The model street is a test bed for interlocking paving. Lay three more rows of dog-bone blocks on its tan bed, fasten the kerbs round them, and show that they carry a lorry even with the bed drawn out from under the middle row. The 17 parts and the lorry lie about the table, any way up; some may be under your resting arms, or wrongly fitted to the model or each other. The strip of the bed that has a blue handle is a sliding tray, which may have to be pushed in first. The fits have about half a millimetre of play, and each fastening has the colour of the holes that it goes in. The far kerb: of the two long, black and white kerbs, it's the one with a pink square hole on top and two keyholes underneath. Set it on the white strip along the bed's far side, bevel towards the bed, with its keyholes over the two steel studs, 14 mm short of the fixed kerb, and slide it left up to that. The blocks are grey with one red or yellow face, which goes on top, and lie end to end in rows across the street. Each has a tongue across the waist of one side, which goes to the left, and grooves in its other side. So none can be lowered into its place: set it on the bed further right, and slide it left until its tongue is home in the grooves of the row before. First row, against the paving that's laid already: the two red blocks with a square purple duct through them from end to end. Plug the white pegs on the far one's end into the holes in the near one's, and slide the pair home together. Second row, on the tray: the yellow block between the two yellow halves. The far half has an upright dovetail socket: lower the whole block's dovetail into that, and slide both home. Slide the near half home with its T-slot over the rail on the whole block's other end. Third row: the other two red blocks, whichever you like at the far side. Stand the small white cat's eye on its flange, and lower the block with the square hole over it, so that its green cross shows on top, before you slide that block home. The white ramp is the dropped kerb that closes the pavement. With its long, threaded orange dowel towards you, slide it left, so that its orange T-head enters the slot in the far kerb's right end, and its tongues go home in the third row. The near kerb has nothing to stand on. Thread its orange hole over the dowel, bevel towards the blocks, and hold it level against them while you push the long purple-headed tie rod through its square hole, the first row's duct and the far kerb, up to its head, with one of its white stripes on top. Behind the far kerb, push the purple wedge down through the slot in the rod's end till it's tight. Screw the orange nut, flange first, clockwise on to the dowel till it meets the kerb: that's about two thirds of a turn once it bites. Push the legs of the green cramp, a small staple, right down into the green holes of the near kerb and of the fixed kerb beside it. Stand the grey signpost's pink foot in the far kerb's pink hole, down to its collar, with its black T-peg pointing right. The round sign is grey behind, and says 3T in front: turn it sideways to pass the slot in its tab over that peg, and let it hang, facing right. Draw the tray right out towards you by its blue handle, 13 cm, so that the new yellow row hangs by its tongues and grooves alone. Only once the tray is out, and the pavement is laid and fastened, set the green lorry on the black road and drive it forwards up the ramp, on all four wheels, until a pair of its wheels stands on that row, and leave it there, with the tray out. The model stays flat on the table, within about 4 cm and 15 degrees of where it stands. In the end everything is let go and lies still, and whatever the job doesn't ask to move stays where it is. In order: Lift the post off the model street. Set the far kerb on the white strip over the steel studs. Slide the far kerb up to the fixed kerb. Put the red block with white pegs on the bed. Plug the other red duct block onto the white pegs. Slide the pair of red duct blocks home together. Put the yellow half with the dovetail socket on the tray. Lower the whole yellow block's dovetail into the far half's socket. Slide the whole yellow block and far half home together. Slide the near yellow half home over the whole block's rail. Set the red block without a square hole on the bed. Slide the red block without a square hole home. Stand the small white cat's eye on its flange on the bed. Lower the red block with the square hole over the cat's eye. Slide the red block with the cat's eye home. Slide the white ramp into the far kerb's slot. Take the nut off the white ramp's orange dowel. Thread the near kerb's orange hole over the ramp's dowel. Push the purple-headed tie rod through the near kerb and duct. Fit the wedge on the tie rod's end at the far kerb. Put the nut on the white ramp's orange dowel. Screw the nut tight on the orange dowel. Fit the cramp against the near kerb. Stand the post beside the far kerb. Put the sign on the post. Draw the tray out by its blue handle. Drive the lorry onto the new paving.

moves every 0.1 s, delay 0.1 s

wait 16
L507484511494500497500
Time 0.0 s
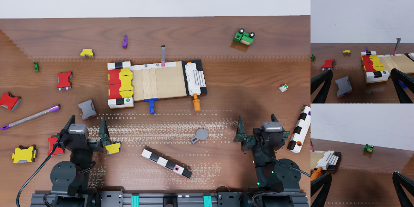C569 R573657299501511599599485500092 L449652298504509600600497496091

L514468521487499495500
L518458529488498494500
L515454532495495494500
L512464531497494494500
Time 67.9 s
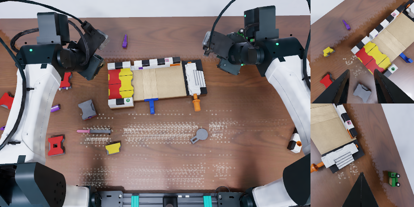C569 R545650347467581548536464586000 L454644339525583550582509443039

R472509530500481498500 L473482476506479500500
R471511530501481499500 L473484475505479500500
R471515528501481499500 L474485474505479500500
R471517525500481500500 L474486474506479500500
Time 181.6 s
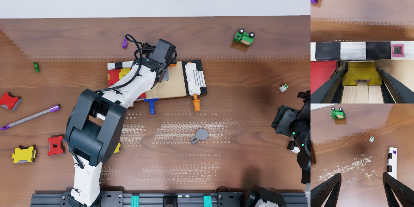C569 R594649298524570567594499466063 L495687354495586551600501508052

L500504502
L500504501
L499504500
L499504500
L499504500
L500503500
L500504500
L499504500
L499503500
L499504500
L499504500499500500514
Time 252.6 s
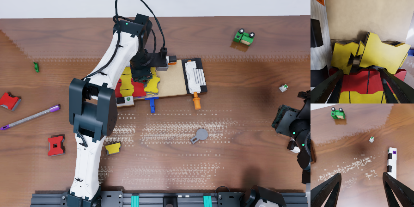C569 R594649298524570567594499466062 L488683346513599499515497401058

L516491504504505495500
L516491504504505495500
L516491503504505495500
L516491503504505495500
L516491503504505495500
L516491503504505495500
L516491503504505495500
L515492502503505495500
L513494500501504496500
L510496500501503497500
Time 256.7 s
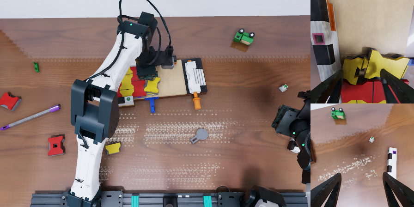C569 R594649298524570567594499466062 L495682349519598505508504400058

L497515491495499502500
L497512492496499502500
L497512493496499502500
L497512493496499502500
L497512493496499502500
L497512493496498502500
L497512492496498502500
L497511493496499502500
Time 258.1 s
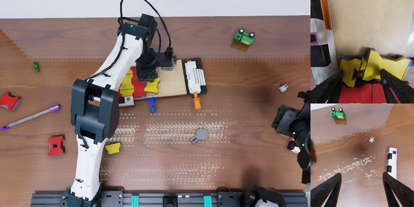C569 R594649298524570567594499466062 L494683348519598504508502400058

L498508496497499501500
L499506497
L499506497
L499506497
L499506497
L499506497
L499506497
L499506497
L499506497
L499506497
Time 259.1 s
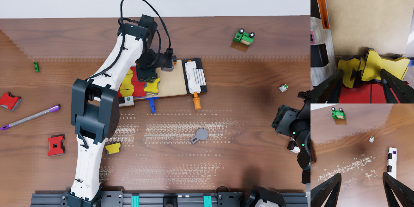C569 R594649298524570567594499466062 L494684347518598503509502400058

L499506497
L502506498
L505506499
L508506500499499501500
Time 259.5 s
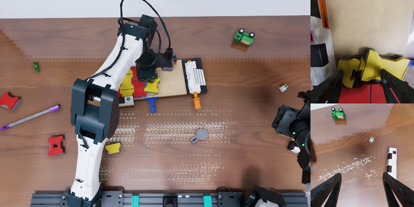C569 R594649298524570567594499466062 L494684347518598503510501400058

L511506502
L511506504499496501500
L510506506499492501500
L508506507500489501500
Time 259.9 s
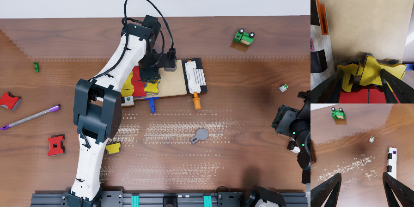C569 R594649298524570567594499466062 L497684347518598502512500401058

L507506506500487501500
L506506507500486501500
L506506507500486500500
L506506508500486500500
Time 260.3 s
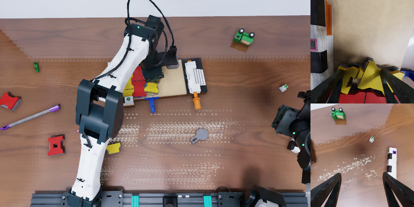C569 R594649298524570567594499466062 L498684347518598504524499403058

L506506508500486501500
L505506507501490501500
L503506507501494501500
L502506506501497501500
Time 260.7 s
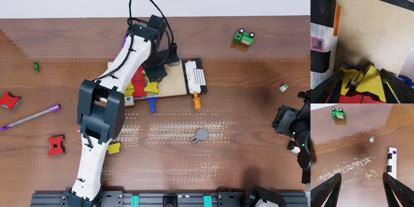C569 R594649298524570567594499466062 L500684348517598506535499406058

L500506505
L500506505
L500506505
L500506505
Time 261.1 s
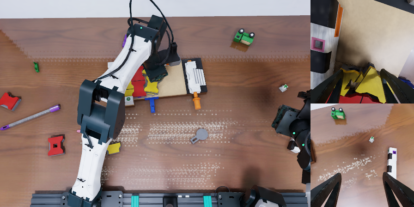C569 R594649298524570567594499466062 L500684348517598506537499407058

L500506505
L500506505
L500506505
L500506504
L499506502
L499505502
L499505501
L499505501
L499505501
L499505501
L499505501
L499505501
L499505501
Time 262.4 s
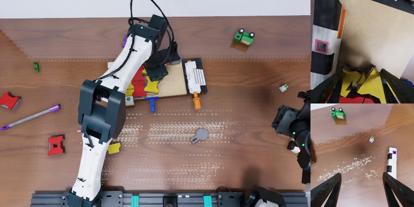C569 R594649298524570567594499466062 L500684349517598507537501407058

L499505500
L499505499
L499505499
L499505499
L499505499
L499505499
L498505499
L498505498
L499505498
L498497498
L497489498
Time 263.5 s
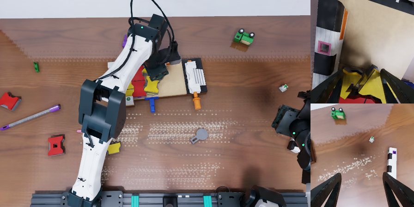C569 R594649298524570567594499466062 L501684350517598508537501407058

L498481497498501501500
L499473498500502501500
L501474497503509502521
L503477493504516503521
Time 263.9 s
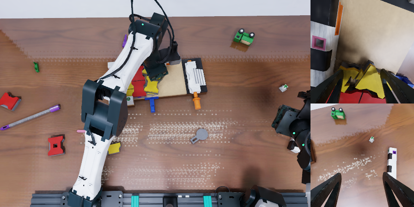C569 R594649298524570567594499466062 L500682348514599503537498407064

L503482487503522505510
L503482486503525505500
L502481487504526505500
L500481486504527506500
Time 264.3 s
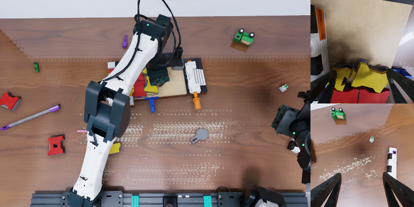C569 R594649298524570567594499466062 L501682344509600500519498402078

L499481484503527506500
L498480482502526506500
L497477488503520504500
L497478493504514501500
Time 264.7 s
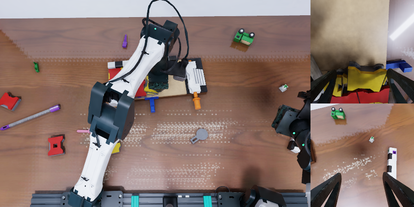C569 R594649298524570567594499466062 L501684340501600497495497400078

L497480496505510500500
L498481496505508499500
L500476498506506498500
L501475498505505498500
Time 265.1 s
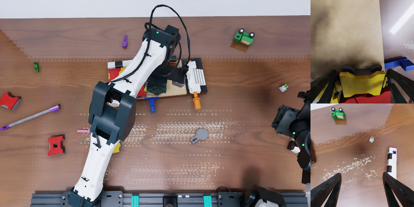C569 R594649298524570567594499466062 L500687338498600495487495401078

L501476499505503497500
L501479499505503497500
L501478499505502497500
L501475499505502497500
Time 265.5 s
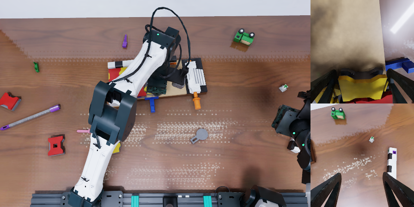C569 R594649298524570567594499466062 L501689338497600496486495401079

L500473499505502497500
L500473500505502497500
L500473500505502498500
L500473500505502498500
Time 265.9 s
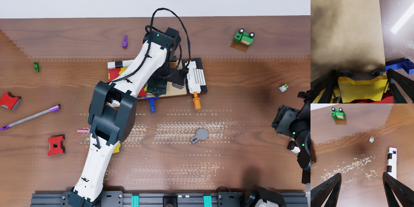C569 R594649298524570567594499466062 L501689338498600496485496401079

L500473500505502497500
L501473499504502497500
L501473499504502497500
L500473500505502497500
L501473501505502497500
L500473500505502498500
L500473500505502498500
L500473500505502497500
L500500500500500500500
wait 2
L500498500
hold
L501496500501501499500
L502493499502503498500
L502491499504504497500
L502489498504504497500
L501488495502504498500
L501488495502504498500
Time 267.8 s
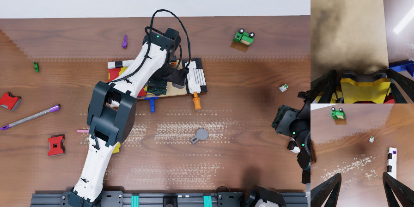C569 R594649298524570567594499466062 L501690339499600499485499401079

L501488495501504498500
L501487495501504499500
L501487496501503499500
L501487496501503498500
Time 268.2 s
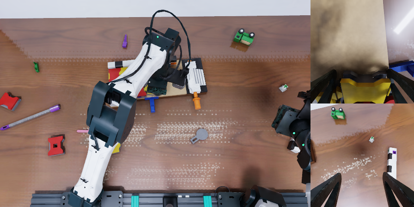C569 R594649298524570567594499466062 L501690339499600500484499401079

L501487497501503498500
L500487496501503498500
L501487496501503498500
L500488496
L500487496
L500487496
L500488496
L500488496
L500487496
L500487495
L500488496
L500487496
L500487496
L500487496
L500487496
L500487496
L500488496
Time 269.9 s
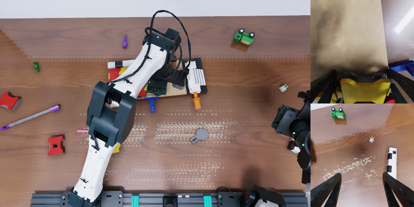C569 R594649298524570567594499466062 L501690338499600499482499402079

L501488498
L502489501
L502489501
L502489502
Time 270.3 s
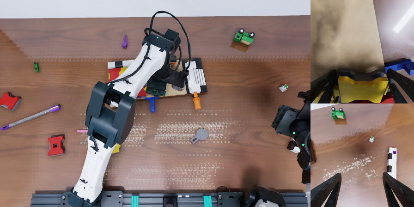C569 R594649298524570567594499466062 L501689337499600498481498402079

L502489502
L502489502
L502489502
L502489502
L502489502
L502489502
L502489502
L502489502
L502489502
L502489502
L502489502
L502489502
L502489502
L502489502
L502489502
L502489502
L502489502
L502490502
L502492502
L501496501
L501498500
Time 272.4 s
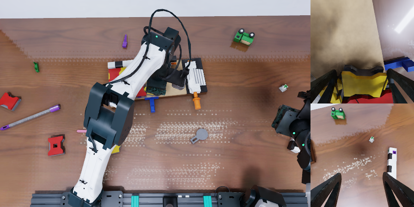C569 R594649298524570567594499466062 L501687337500600500481500402079

hold
L501496499500501500500
L502494498500504500500
L503491498500506500500
L504489498501508500500
L504489500502506499500
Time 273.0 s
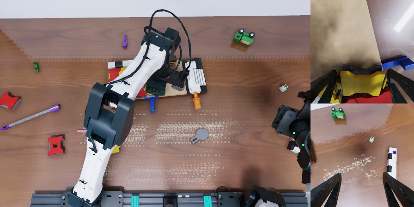C569 R594649298524570567594499466062 L501687336499600499477499403079

L503490502502503499500
L502492503
L502495503
L502495503
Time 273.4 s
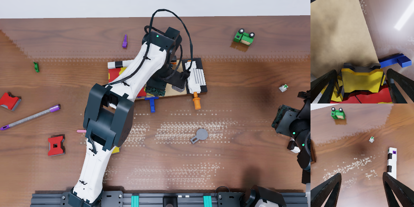C569 R594649298524570567594499466062 L501685336500600499474499404079

L502495504
L502496504
L502496504
L503495504
L503496504
L502495504
L503495504
L503495504
L503496504
L502496504
L503496504
L503495504
L502496504
L503498503502502499500
L503501502502503499500
L502504500501504499500
L502506498500504500500
L501505498500503500500
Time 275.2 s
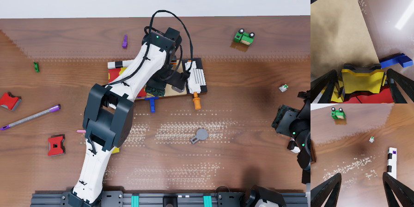C569 R594649298524570567594499466062 L501686336500600500471500404079

L502503499
L501502499
hold
L502499500
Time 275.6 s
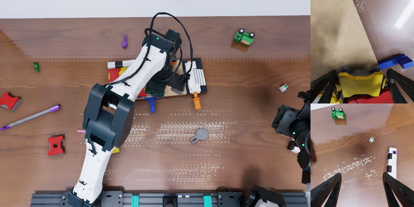C569 R594649298524570567594499466062 L501687335500600499469499405079

L502499501
L502499501
L502499501
L502499501
L502499501
L502500501
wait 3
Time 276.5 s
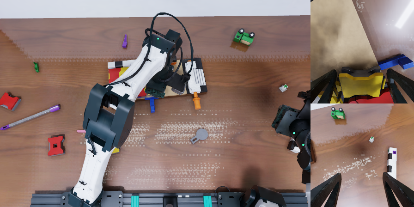C569 R594649298524570567594499466062 L502687335500600500469500405079

L500500501500500500495
L500499500500500500495
L500500500500500500494
L500500500500500500494
L500499501500500500494
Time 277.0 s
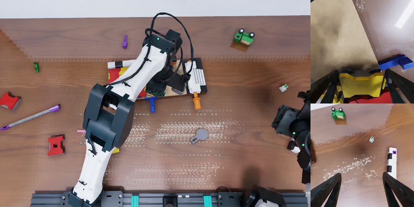C569 R594649298524570567594499466062 L502687335500600500469500405071

L500499500500500500494
L500499501500500500494
L500500501500500500494
L500499500500500500494
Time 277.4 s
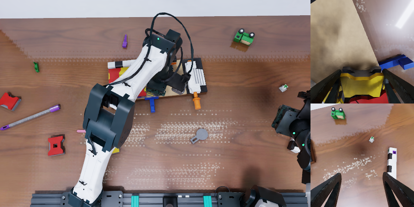C569 R594649298524570567594499466062 L502687335500600500469500405064

L499500500500500500495
L500500500500500500495
L500500500500500500507
hold
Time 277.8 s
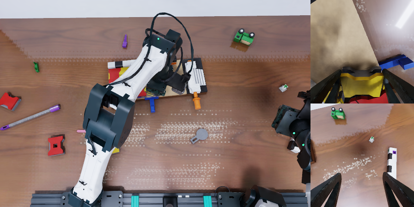C569 R594649298524570567594499466062 L502687335500600500469500405063

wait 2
L505499500
L510498500
L516497501500496500500
L519497504500492500500
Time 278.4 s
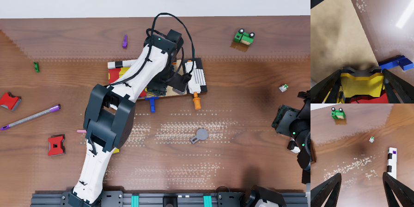C569 R594649298524570567594499466062 L504686335500600501468501405063

L517504506499485500500
L514514507497479501500
L510519505496477502500
L509518504496478502500
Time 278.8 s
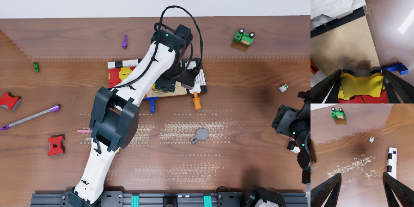C569 R594649298524570567594499466062 L510682337502600503478504402063

L508515504497480501500
L508514505497481501500
L507515504497482502500
L508517504497482502500
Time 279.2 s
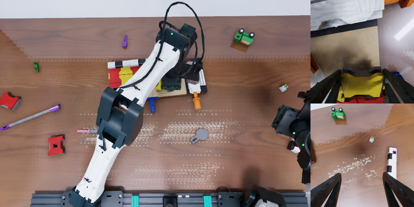C569 R594649298524570567594499466062 L513682338502600503496503400063

L506517502497486502500
L503517502497490502500
L499516501497493502500
L498516501497495502500
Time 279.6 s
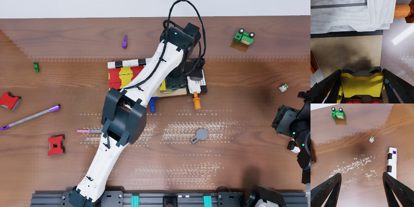C569 R594649298524570567594499466062 L515682339502600503506503400063

L498516500497496502500
L498516500497497502500
L497516500497497503500
L497516499496497503500
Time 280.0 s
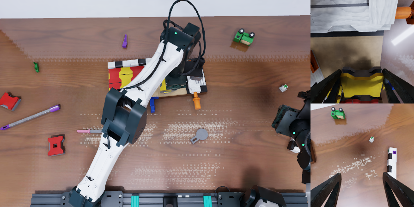C569 R594649298524570567594499466062 L515682339502600503508503400063

L498516500497497502500
L498516501497498502500
L498517500497498502500
L498517500497498502500
L498517500497498502500
L498517500497498502500
L498517500497498503500
L498517500497498502500
L498517500497498502500
L498517500497498502500
L498517500497498502500
L498517500497498503500
L498517500497498503500
L498517500497498502500
L498517500497498502500
L498517500497498502500
L498517500497498503500
L497517500497498503500
L498517500497498502500
L498517500497498502500
L498517500497498503500
L498517500497498502500
L498517500497498502500
L498517500497498502500
L498517500497498503500
L497517500497498503500
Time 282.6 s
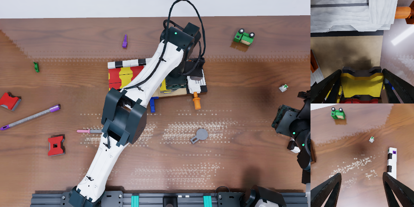C569 R594649298524570567594499466062 L515682339502600503508503400063

L498515500497498502500
L498511500498498502500
L498510501498498502500
L498510501498498502500
L499510501
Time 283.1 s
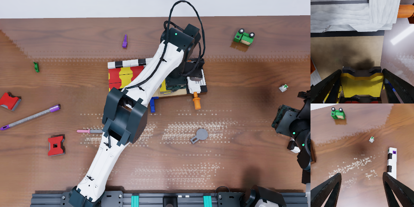C569 R594649298524570567594499466062 L515683339501600502508502400063

L498510501
L498510501498498501500
L499511501
L498511500498498502500
L498510500498498502500
L498511500498498502500
L498511500498498502500
L498510500498498502500
L498510500498498502500
L498511500498498502500
L498510500
L498510500498499502500
L498510500498499502500
L498511500
L498510500
L498511500498499502500
L498511500498499502500
L497513500497498502500
L496516500497498503500
L496519501496498503500
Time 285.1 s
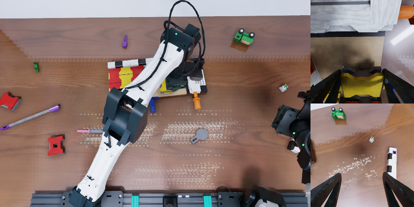C569 R594649298524570567594499466062 L515684339501600502509502400063

L496520501496498503500
L496517502497498502500
L497512501
L498509501
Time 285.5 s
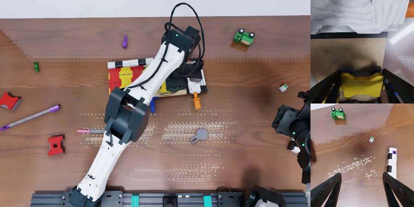C569 R594649298524570567594499466062 L515686339500600500509500400063

L497509500
L497510500
L498509500
L497510500
L497510500
L497510500
L497510500
L497510500
L497510500
L498509500
L498508500
L498508500
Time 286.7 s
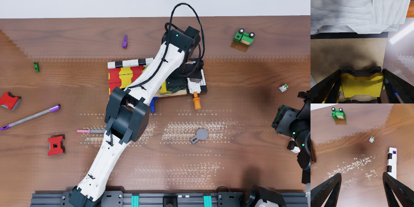C569 R594649298524570567594499466062 L515687339500600500509500400063

L498508500
L498508500
L498508500
L498508500
L498508500
L498508500
L498508500
L498508500
R492495512498493499500 L498508500499499501518
R484489524495485499500 L498508500499500501518
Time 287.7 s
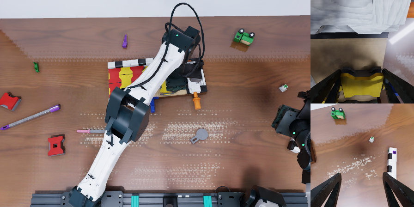C569 R594649299524570567594499467062 L515687339500600500510500400067

R483487525496485498500 L498505500499500501509
R480484528497483497500 L499485501503500498500
R477483529497481497500 L500468502507501496500
R480483528498482497500 L500462501508501495500
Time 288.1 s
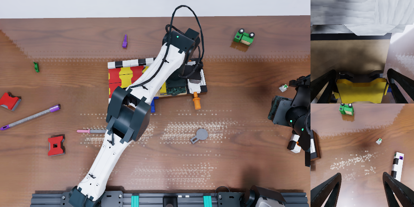C569 R590648306516575564598497480062 L515689338499600498510499401080

R478486528498482497500 L499448502510500493500
R474488529497480497500 L498437504512499492500
R475488527497482498500 L497439504512499492500
R475490526497482498500 L485445506511494493500
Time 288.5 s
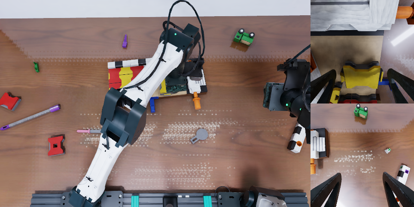C569 R584645316506578562600494497062 L515680339503600505510505401080

R474491527498482498500 L472451507509489493500
R472492529498481498500 L465455508508485494500
R469495528497481498484 L461454508509483494500
R467496528498480498484 L462454505509483493500
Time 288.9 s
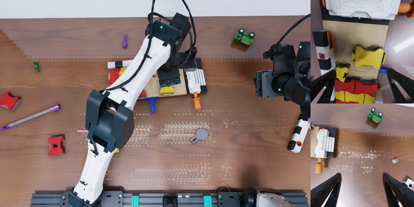C569 R577644324498581559599493514059 L508670341507599512521510403080

R468497527498481498492 L464457503509484494500
R467499526498480499500 L462458500509483494500
R464500526498480499500 L460460498509482494500
R464501524498481499500 L462462497508483494500
